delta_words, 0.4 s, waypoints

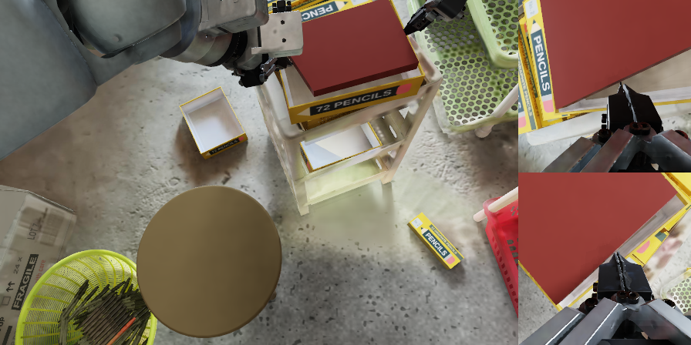R 147 447 383, -37 91 18, 51 3 86, 0. L -27 454 352, 40 84 37, 1 40 -92, 0. Camera 1071, -15 92 36, 99 16 0

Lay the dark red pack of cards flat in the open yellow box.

R left 21 down 5 near 5 ccw 1 tipleft 2 L right 13 down 2 near 3 cw 1 tipright 1
